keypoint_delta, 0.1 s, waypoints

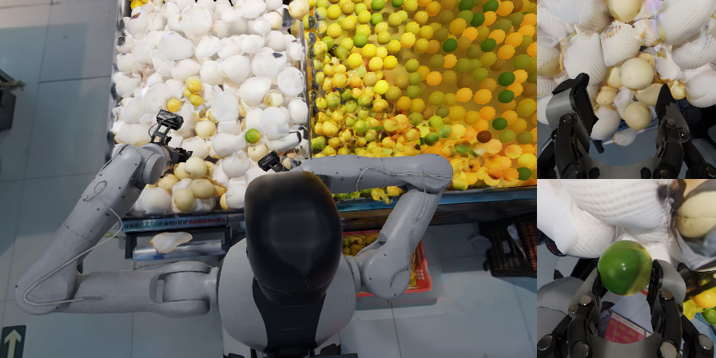R 41 1044 292, -26 95 15, 76 11 64, 53. L -292 902 376, 10 85 51, 94 8 -32, 67. Camera 1172, -1 96 29, 100 1 0

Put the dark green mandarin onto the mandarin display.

R518463502512503511486498490 L500500500504500499496499502
